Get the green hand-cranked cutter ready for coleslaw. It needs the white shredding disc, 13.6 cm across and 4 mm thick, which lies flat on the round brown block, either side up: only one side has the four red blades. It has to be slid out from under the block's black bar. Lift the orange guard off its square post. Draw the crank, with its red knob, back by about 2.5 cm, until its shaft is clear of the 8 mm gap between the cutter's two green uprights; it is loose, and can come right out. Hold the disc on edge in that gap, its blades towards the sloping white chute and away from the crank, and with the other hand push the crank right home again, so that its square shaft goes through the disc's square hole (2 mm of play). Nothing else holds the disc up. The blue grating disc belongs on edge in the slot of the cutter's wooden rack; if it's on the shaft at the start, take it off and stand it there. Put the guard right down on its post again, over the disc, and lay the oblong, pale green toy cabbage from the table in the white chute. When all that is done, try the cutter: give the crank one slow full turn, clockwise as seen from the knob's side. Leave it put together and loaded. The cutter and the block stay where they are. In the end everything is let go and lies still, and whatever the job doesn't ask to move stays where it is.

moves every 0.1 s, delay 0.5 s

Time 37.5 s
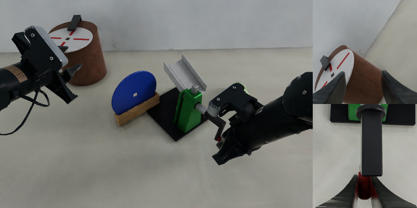C546 R537601316473592529576502565013 L448568360533528590557570457042

L486503506506496522500
L493507506508499520500
L497511505508500517500
L499511503508501514500
L500508501505501509500
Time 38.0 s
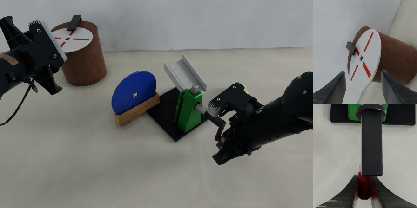C546 R537601316473592529576502565013 L438563364512528595537588470042

L501506499504501508500
L502507498504502508500
L503509498505502509500
L504510497505503510500
L504508497505503508500
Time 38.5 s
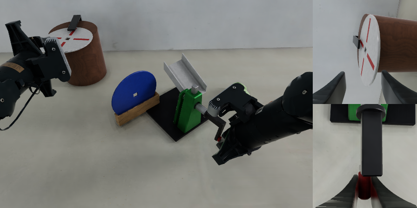C546 R537601316473592529576502565013 L435565366505519598513597480042

L504505497503502505500
L502502498
L502501498
L501502498
L502502498
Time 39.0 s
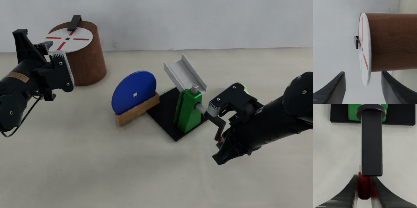C546 R537601316473592529576502565013 L436568366505513599502599487042

L502502498
L501501499
hold
hold
hold
L501500507
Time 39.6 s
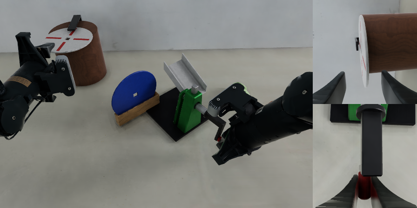C546 R537601316473592529576502565014 L436569366506511599499599489042

L501500514502500500500
L501500513
L501499514
L500497514503500500500
L500496515503500500500
L500496511
L499496510
L499497511502499499500
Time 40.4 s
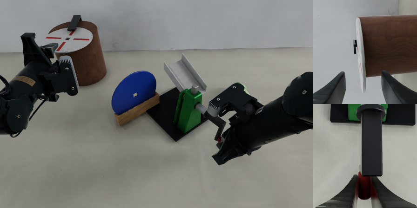C546 R537601316473592529576502565014 L437570368506511599498599489042

L499497512
L499498512502499500500
L498497511
L498498508
L497497505
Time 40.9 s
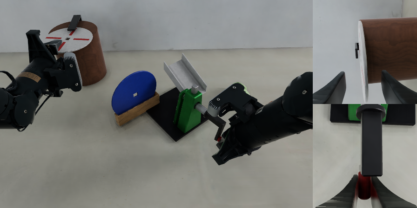C546 R537601316473592529576502565014 L439570372507509599498600491042

L497498504
L497498503
L498498503
L497498503
L498498503
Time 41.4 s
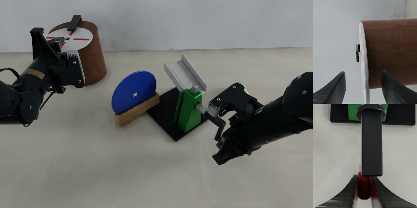C546 R537601316473592529576502565014 L439570375507507599498600493042

L498499502
hold
hold
hold
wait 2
R497499498 L500500500501500500460
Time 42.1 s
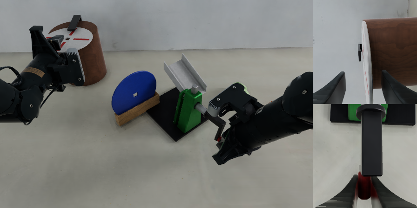C546 R537601316473592529576502565014 L439569376507506600498600494042

R494497496 L500500500501500500460
R495498496 L500500500501500499474
R497499497 L500498500501500499494
R499500498 L500503499
hold
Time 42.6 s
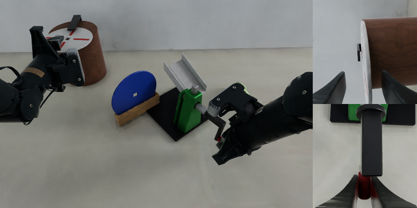C546 R537601316473592529576502565014 L439569376507507600498600493034

L499499487497500500500
L499496475495500500497
L506492468493503496497
L512487468493505491497
L523483475493508485497
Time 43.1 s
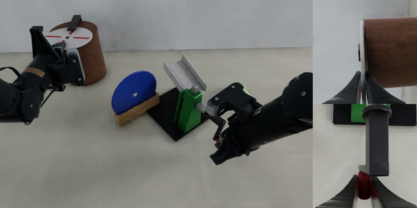C546 R536600315472591530577502564014 L439569376507506600499600494004

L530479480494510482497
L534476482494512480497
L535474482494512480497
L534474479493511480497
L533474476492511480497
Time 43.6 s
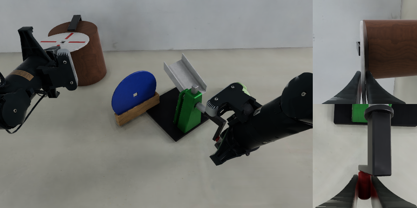C546 R536600315473591530576502565014 L439566367509513599504599487004

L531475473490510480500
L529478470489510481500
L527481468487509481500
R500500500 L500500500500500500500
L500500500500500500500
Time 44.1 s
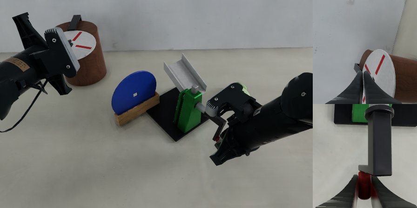C546 R536600315473591530576502565014 L451557360526517595529592475000

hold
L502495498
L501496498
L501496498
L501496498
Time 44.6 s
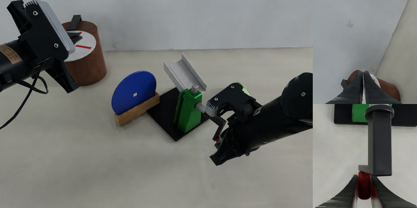C546 R536600315473591530576502565014 L459551352539521590543582462000

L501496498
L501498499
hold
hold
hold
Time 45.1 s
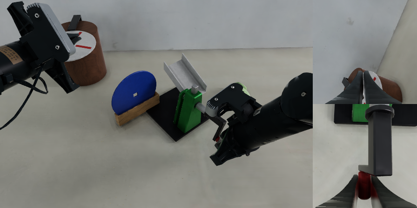C546 R536600315473592530576502565014 L458551353538521590544582463000

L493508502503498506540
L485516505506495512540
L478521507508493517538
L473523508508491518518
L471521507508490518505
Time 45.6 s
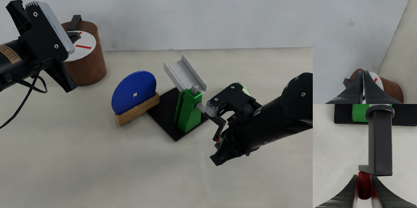C546 R536600315473592530576502565014 L459551352538520590544582463000

L470520506507490518500
L478513504505493513500
L480512504504493512500
L481513504504493512500
L481514504504493512500
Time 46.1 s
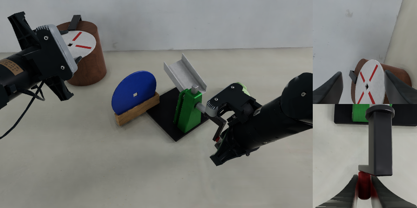C546 R536600315473592529576502565014 L454557353530519593530591471049

L484514505504495511500
L488512505504496509500
L491510505503497507500
L492510505503497506500
L492510505503497506500
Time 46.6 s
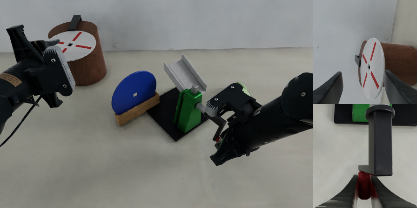C546 R536600315473592529576502565014 L446562354519517597514597480049

L492510505503497506500
L492508504503497505500
L493505503502497504500
L494503502501498502500
L495502502
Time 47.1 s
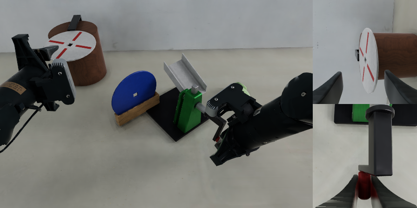C546 R536600315473592529576502565014 L444566356514515598504599485049

L495502502
L496502501
L497502501
L498502501
L498501501
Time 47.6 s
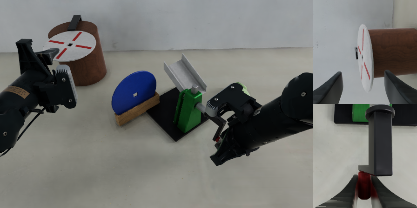C546 R536600315473592529576502565014 L443568357513513598500599487049

hold
hold
hold
hold
L500500508501499500500
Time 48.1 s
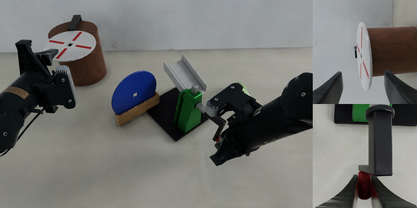C546 R536600315473592529576502565014 L442568357512513598499599487049

L499499516502499500500
L499499514
L499498515503500500500
L501498515
L501498515
L503498510502502500500
L503499508
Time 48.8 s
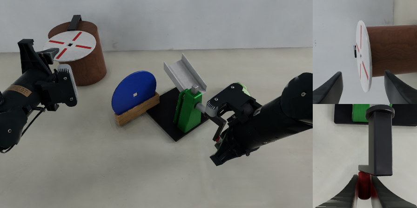C546 R536600315473592529576502565014 L441569360510512599499599488049

L503500508
L503499509502501499500
L503499509
L503499509
L502498508
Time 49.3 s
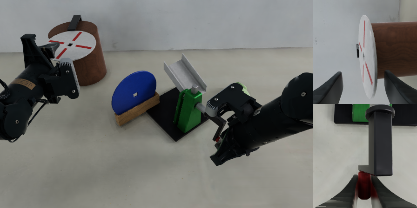C546 R536600315473592529576502565014 L440569365509510599499600490049

L502498505
L503500502
L503500501
L503500501
L503500501
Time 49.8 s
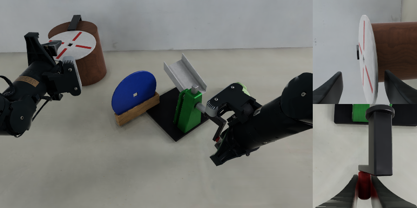C546 R536600315473592529576502565014 L440569368509508599499600492049

L503501501
L502501500
hold
hold
hold
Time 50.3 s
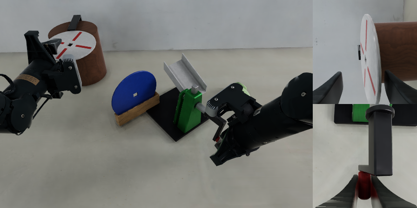C546 R536600315473592529576502565014 L440568369510507599499600493049

hold
R502501501 L500500500500500500460
R503502502 L500500500500500500460
R502501502 L500500500501500500466
R502501501 L500500500501500500485
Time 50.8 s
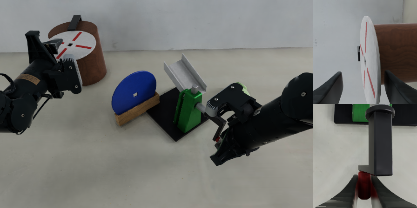C546 R536600315473592529576502565014 L441569369510508599500600492049

R502501501
R501502501
R501502501
hold
L499498487498500500497
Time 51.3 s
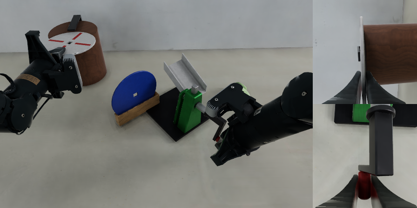C546 R536600315473591530575501566014 L441569369510507599500600493004

L498495474496500500497
L505490468494503495497
L514485468493506490497
L524481476493509483497
L531477481494511480497
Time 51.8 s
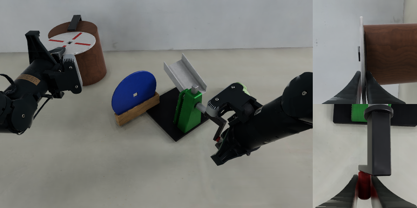C546 R536600315473592529576502565014 L440568369510507599500600493004

L534475483493511479497
L534474481492511479497
L532473478490511479497
L531471477490510479497
L529471475489509479497
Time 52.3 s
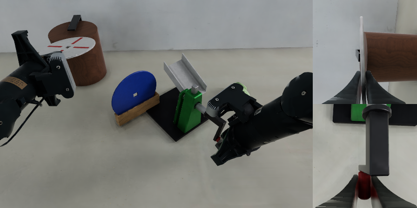C546 R536600315473592529576502565014 L444564359517514597511598484004

L527471473488508479497
L526475473487507480497
L526479473486507480497
L526484475486506481497
L526487477485506481497
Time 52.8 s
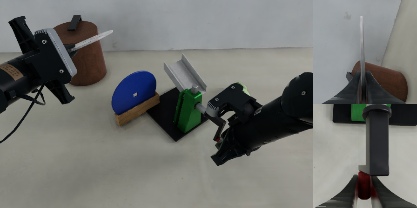C546 R536600315473592529576502565014 L456556351536520591536587467004

L528491479485506481497
L529494480484505481497
L531497481484505482497
L531499482484505482497
L532501482483505483497
